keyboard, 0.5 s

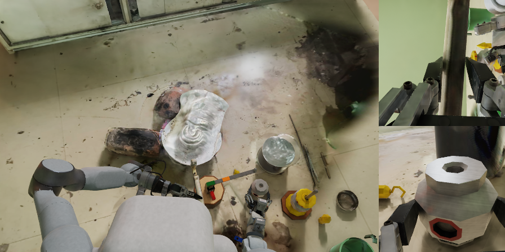R 354 1438 397, 23 29 93, 97 0 -25, 78. L 58 1205 289, 95 0 -31, 0 100 0, 26. Camera 1476, 1 89 45, 100 -2 0

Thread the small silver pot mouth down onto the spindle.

R> r6 x41 L> a1 x26
